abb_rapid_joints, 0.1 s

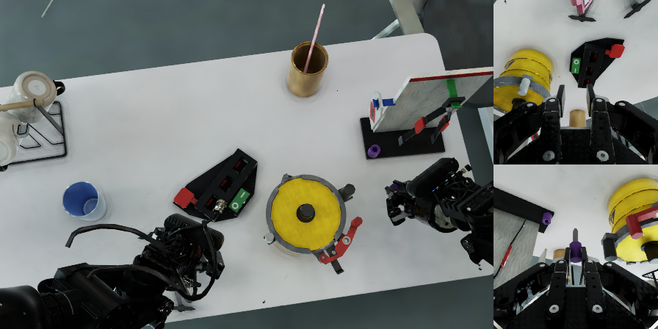R joints 110 -60 -55 104 -72 9 -2, 377 -300 204, 47 24 -85, -46 89 0, 18. L joints -124 20 44 -117 30 -2 20, 326 80 235, 34 -26 -91, 61 80 0, 29. Camera 184 16 1219, 27 -4 -96, -14 -99 0
T_ROB_R: MoveAbsJ [109.5,-60.2,-55.3,104.4,-72.3,9.2,-2.3], vmax, fine, tool0;
T_ROB_R: g_MoveTo 17.7;
T_ROB_L: MoveAbsJ [-124.3,20.2,44.1,-116.9,30.0,-2.2,20.1], vmax, fine, tool0;
T_ROB_L: g_MoveTo 29.2;

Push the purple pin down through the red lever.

T_ROB_R: MoveAbsJ [116.3,-67.5,-58.1,110.7,-79.6,12.8,0.4], vmax, fine, tool0;
T_ROB_R: g_MoveTo 0.0;
T_ROB_L: g_MoveTo 30.5;
